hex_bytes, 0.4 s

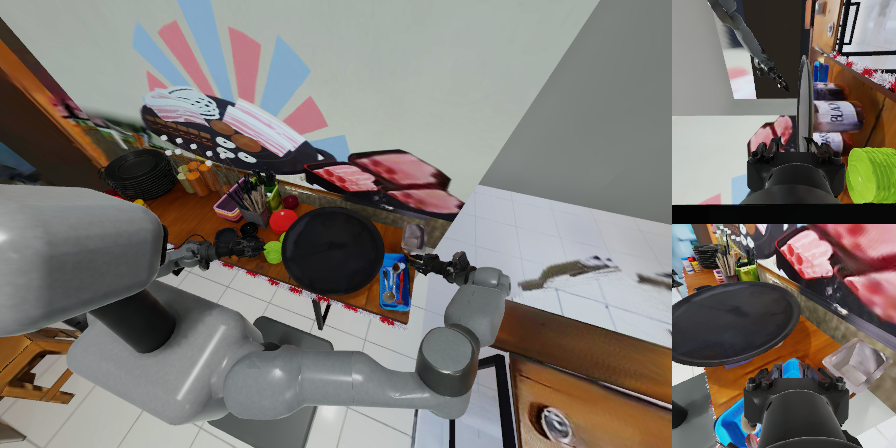R 301 803 454, -49 62 61, 78 0 62, 29. L -307 807 508, 99 0 12, 0 100 0, 40. Camera 1018, 0 79 62, 100 0 0

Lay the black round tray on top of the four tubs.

done
